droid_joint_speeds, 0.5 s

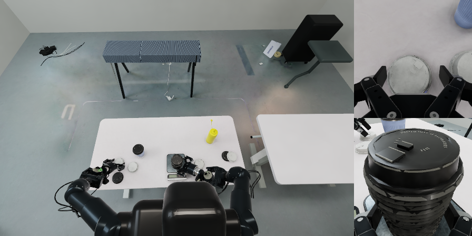R joints 53 -12 -29 70 71 32 11, 349 -12 65, 46 78 -44, 86 -50 0, 84. L joints -46 45 21 -54 -96 -9 16, 374 431 27, 52 -20 -83, -36 -93 0, 87. Camera 56 4 1252, 49 -1 -87, -2 -100 1

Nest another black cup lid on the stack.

[0.00, 0.00, 0.00, 0.00, 0.00, 0.00, 0.00, 0.11, -0.08, 0.40, 0.16, -0.57, 0.27, -0.06, -0.12, 0.00]
